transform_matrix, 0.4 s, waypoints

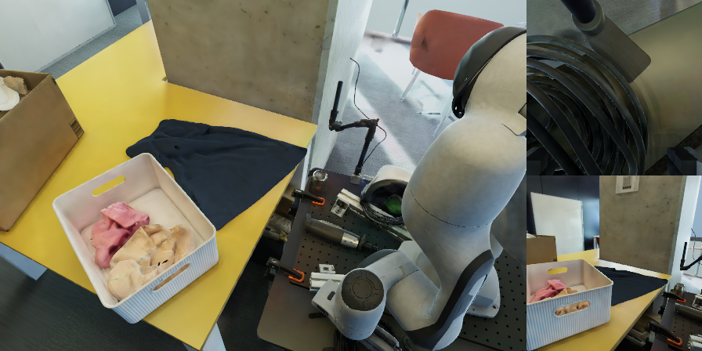R 194 232 26, -12 -8 -99, 94 -33 -9, 77. Camera 312 503 841, 24 -60 -76, -93 -37 0
matrix: 0.320 0.939 -0.125 0.194 0.941 -0.331 -0.076 0.232 -0.113 -0.093 -0.989 0.026; gripper: 0.077

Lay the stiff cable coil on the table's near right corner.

matrix: 0.333 0.935 -0.120 0.193 0.935 -0.343 -0.084 0.236 -0.119 -0.085 -0.989 0.018
